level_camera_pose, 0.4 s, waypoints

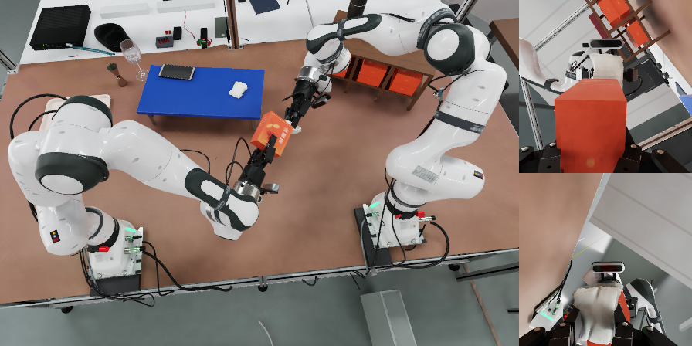R 92 882 610, -37 17 -91, 47 -81 -34, 37. L 15 855 534, 39 -13 91, -48 82 32, 50. Camera 1136, -2 90 43, 100 2 0
R523720402463517409547419466037 L504714384539487591452582532050

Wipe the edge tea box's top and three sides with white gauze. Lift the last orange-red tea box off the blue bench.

R527720409466526410549423459000 L501715386537491592458587526011
